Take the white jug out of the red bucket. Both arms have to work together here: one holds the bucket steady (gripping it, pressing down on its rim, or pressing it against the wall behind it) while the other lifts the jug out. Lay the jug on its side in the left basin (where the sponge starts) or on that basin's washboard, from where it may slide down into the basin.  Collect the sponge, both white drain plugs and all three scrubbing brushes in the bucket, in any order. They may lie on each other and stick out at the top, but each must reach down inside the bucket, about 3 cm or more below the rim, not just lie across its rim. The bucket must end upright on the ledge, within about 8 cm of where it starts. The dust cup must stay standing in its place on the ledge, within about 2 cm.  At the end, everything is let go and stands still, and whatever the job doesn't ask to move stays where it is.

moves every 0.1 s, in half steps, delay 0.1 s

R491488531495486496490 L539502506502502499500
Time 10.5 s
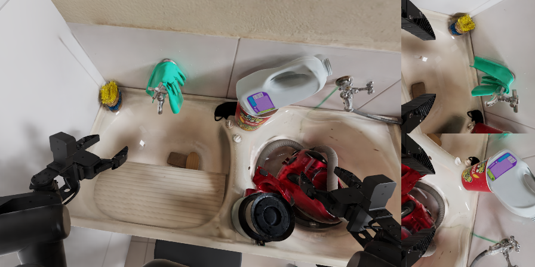C566 R597654291491558581599497513106e580642176 L430654315530557576593501463105e420644196

R484476562491472489490 L577506514503504498500
R475454593488460481492 L620508520504510495500
R466446605487456480500 L639508523505512492500
R464430609489456479500 L648508523505514492500
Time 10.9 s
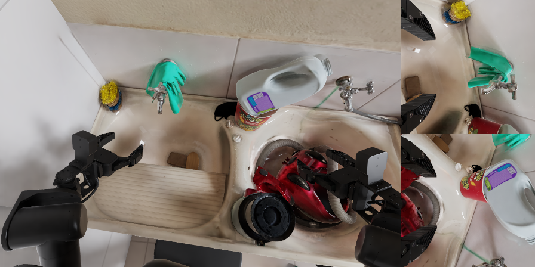C566 R592648307477567571592490538096e600635194 L449655319534555577591500459105e424646199

R462426601489458479500 L647508524506516494500e517512534
R458418592492462476500 L645508526507518496500e509510541
R457412586497466476500 L642508525507520496500
R449404574500470477500 L646508527507522496500
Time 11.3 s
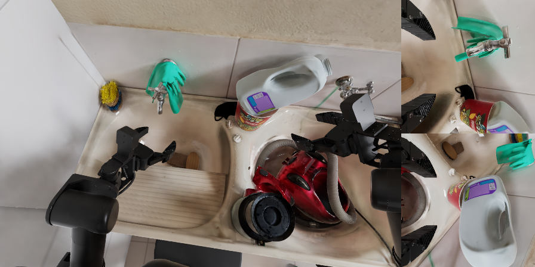C566 R582633325469575559575481563096e617615222 L478657324544550575586499450105e429649207

R447398566500472477500 L643506529507522496500
R449398562498468473500 L643504529505522497500e520506577
R456398565496464467500 L642502532506518499500e524504581
R475418562492460460500 L639498534506516499500
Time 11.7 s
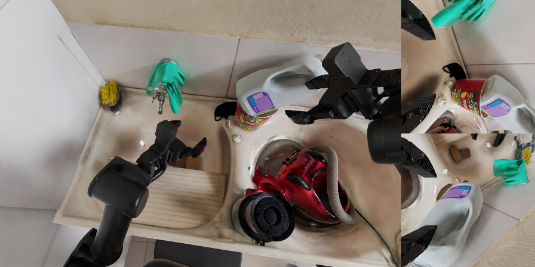C566 R571615337471582549554472579096e618593242 L505658331554546570579501439105e435651220

R486436558486458459500 L642498532504514495500
R504460552482460459500 L640494533504510495500
R509470549482460459500 L640496533502508496500e561486575
R516482544480460460500 L621494529503508498500e543482570
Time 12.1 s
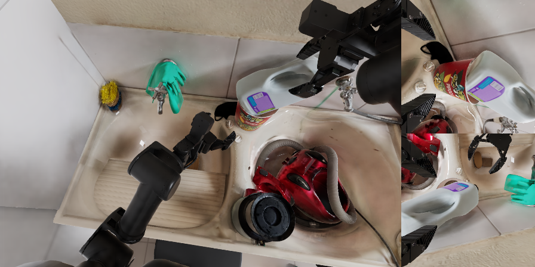C566 R570606347483594531517472594096e610573255 L533658337561543567574499433105e446650232

R518488541480460463500 L596496525503506498500
R521494534481468469500e437442539 L554498511
R519496526485476476500e443448530 L520500502e491492524
R517492516493490485500 Le479494520
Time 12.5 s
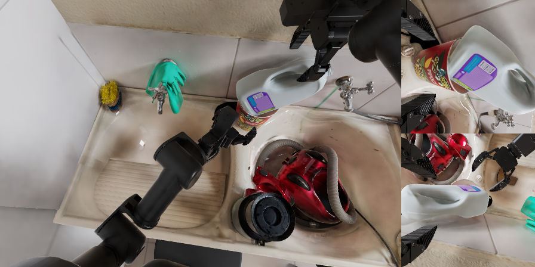C566 R573604354499599516487484598096e599564263 L546658340563541566573498431105e451648240

R506496506 L498500504
hold
hold
hold
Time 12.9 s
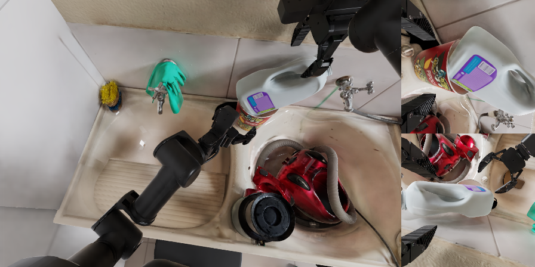C566 R574604354500599515487485598096e596562265 L545658341563541566573500431105e450647243

hold
R499524503 L514500515
R501548506 L528500530
R504568507 L535496535
R506572506 L535496535e508476551
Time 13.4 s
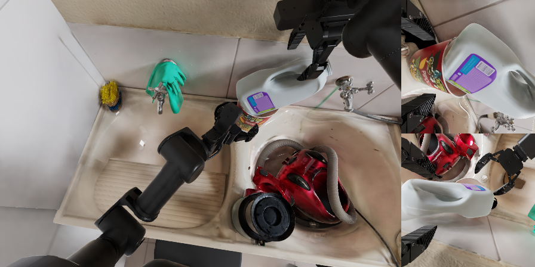C566 R573609355500599515486485598096e596563265 L549658344563541566573499431105e452646245

R504568507e504516500 L521498522e489480547
R504562507e501512502 L503498512
R507534503
R503512501
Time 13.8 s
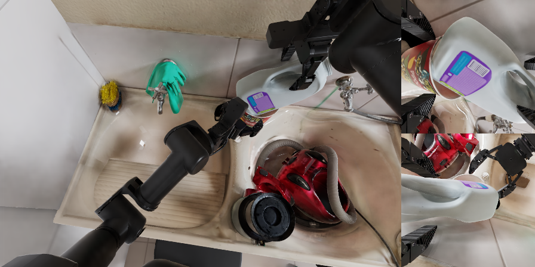C566 R574622357501599515487486598096e597567265 L552658348563541566572499431105e452643252

hold
hold
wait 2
R500502500500500500460 L498500501500500500481
R500502500500500500460 L500500500500500500481
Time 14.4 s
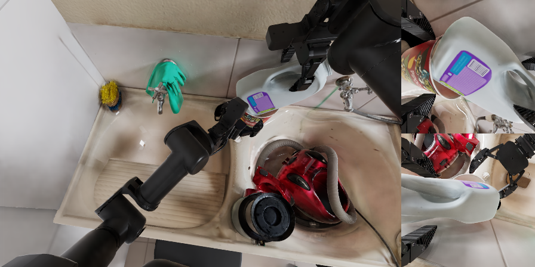C566 R574622357501599515487486598094e597567266 L552658348563541566573499431104e452643252

R500500500500500500460 L500500500500500500484
R500504496499498498460 L500500500500500500490e475488525
R499500498500498500460 L498500501500500500491e471486530
R499498498500500500460 L498500504502500503492
